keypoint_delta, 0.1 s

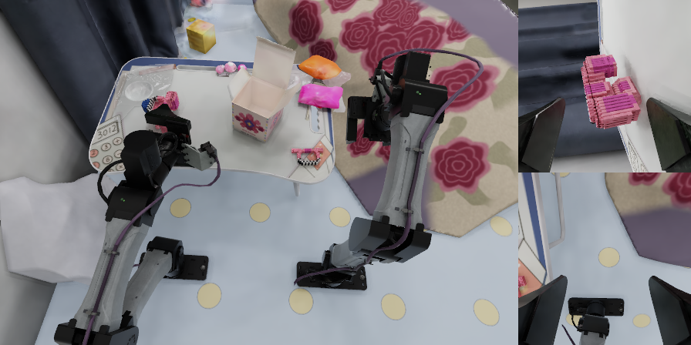R 279 601 434, 1 88 48, 100 2 -5, 87. L -211 584 464, 22 23 95, -2 97 -23, 87. Camera 638, 2 87 49, 100 -2 0

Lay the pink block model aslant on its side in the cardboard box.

L501494509497504497496505502
